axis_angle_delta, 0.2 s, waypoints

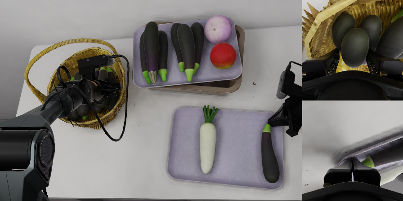R 322 -185 18, -5 61 -79, -90 31 30, 0. L 420 293 71, 49 1 -87, -13 99 -6, 50. Camera 0 3 863, 42 16 -89, 3 -99 -17

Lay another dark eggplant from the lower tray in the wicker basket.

right position: 0.0 0.0 0.0; rotation: -0.25 0.31 0.92 0.1
left position: -0.7 -0.1 1.0; rotation: -0.06 1.00 0.08 0.7; gripper: 5.2
